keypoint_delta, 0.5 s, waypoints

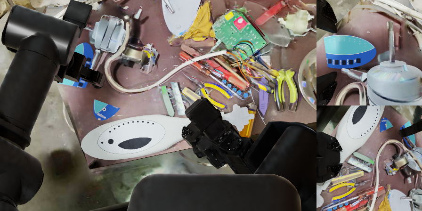R 79 1126 141, -34 86 37, 73 0 68, 0. L -199 1188 267, 1 100 0, 95 -1 -32, 82. Camera 1183, 0 99 16, 100 0 0

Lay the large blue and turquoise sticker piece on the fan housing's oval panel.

R502503499502502498502502498 L499502499499501503498499500
